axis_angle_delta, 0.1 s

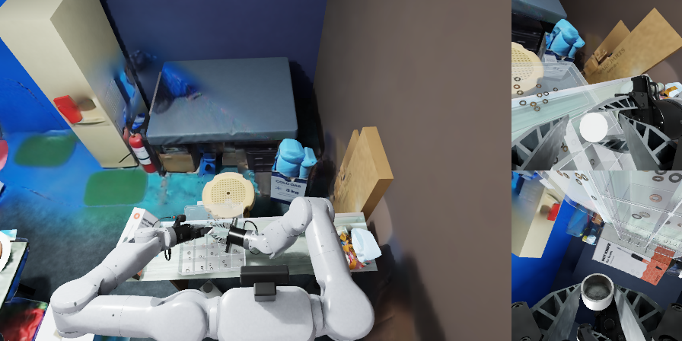R 381 203 131, 31 94 -14, -89 23 -39, 30. L 381 222 150, 45 -72 -53, -43 -70 57, 53. Camera -133 9 1284, 57 1 -82, -2 -100 -2

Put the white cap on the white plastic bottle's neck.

right rotation: 0.39 0.80 -0.45 0.1; gripper: 1.9
left position: -0.4 -0.9 -1.5; rotation: 0.32 0.67 -0.66 1.6; gripper: 5.2
